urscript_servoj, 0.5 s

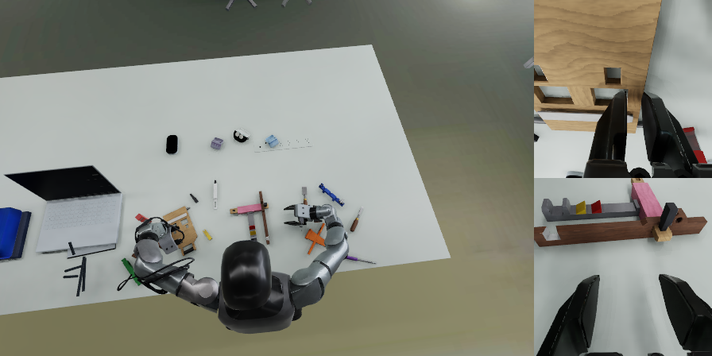R joints -58 -51 92 54 76 -50 69, 274 -132 36, 9 89 -46, 100 -9 3, 49. L joints -98 81 -132 28 43 -35 -4, 260 357 13, 23 10 -97, -39 92 0, 12. Camera 24 -35 1083, 38 -3 -93, -7 -100 0
servoj([-1.0125, -0.8904, 1.6140, 0.9437, 1.3256, -0.8719, 1.2075]) # right
rq_move(101) # right
servoj([-1.7052, 1.4125, -2.3001, 0.4927, 0.7446, -0.6115, -0.0688]) # left
rq_move(218) # left

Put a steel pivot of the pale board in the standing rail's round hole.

servoj([-1.1286, -1.0690, 1.6612, 0.6658, 1.2577, -0.7650, 1.0911]) # right
rq_move(149) # right
servoj([-1.7829, 1.4544, -2.3013, 0.4554, 0.7575, -0.6530, -0.1106]) # left
rq_move(255) # left
